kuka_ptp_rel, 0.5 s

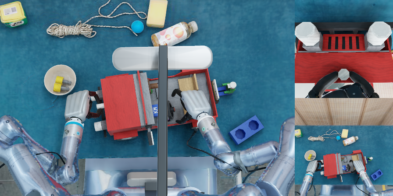R joints 43 -90 6 -117 -36 73 -39, 325 -87 99, -12 78 -62, 99 16 0, 84, tips -41 84 130, -51 151 137, -53 87 95, -55 85 65, -70 83 53. L joints -49 -88 9 -122 32 99 15, 328 178 122, 13 -78 -62, 99 16 1, 16, tips 19 102 111, 43 111 135, 38 76 82, 48 75 63, 62 70 51. Camera 49 14 1346, 25 0 -97, 0 -100 0

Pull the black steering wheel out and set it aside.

R: PTP_REL {A1 1.45, A2 -4.04, A3 0.83, A4 1.34, A5 1.77, A6 2.12, A7 -1.94}
R: GRIP(45.2)
R: SET_thumb({thumb_x 2.3, thumb_y 5.1, thumb_z -4.7})
R: SET_index({index_x -0.9, index_y -11.2, index_z 0.3})
L: GRIP(0.0)
